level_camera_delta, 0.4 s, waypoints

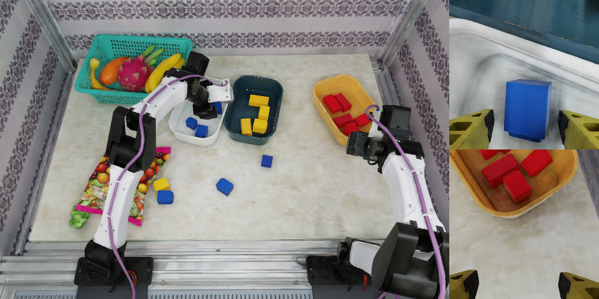R 377 812 467, 13 83 54, 97 0 -24, 59. L -51 912 687, 37 88 30, 12 28 -95, 50. Camera 953, -1 87 49, 100 1 0

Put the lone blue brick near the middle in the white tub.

R500500500500500500501 L500492502501500500501
